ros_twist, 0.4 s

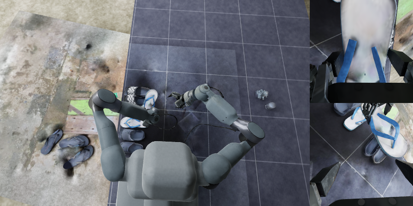R 459 -67 338, 2 58 -81, 61 64 47, 100. L 422 135 224, 40 23 -89, 26 90 35, 74. Camera 70 49 1541, 30 1 -95, 5 -100 1

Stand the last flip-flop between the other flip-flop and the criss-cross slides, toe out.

right_twist: {linear: {x: 0.000, y: -0.009, z: 0.000}, angular: {x: 0.00, y: 0.00, z: 0.00}}
right_gripper: {position: 0.101}
left_twist: {linear: {x: 0.008, y: 0.023, z: -0.081}, angular: {x: -0.32, y: 0.07, z: 1.03}}
left_gripper: {position: 0.033}
